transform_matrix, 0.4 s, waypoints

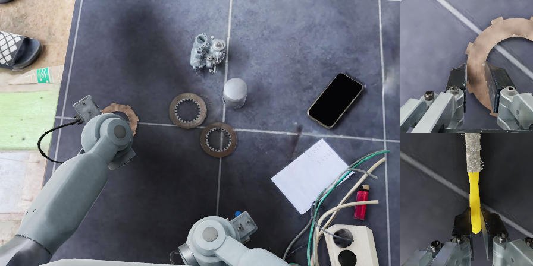R 177 -29 12, 0 -1 -100, -81 -59 1, 10. L 459 262 11, 32 25 -91, 63 -78 0, 18. Camera 105 -7 1187, 30 2 -96, 6 -100 0
right matrix: 0.590 -0.808 -0.003 0.177 -0.808 -0.590 -0.006 -0.029 0.003 0.006 -1.000 0.012; gripper: 0.010
left matrix: 0.711 0.626 0.321 0.459 0.573 -0.780 0.251 0.262 0.407 0.005 -0.913 0.011; gripper: 0.018

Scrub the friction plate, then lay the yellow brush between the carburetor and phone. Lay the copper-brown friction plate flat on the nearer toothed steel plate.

right matrix: 0.698 -0.715 0.015 0.194 -0.715 -0.699 -0.016 -0.026 0.023 0.000 -1.000 0.053; gripper: 0.000
left matrix: 0.721 0.616 0.318 0.456 0.562 -0.788 0.252 0.259 0.406 -0.003 -0.914 0.041; gripper: 0.000
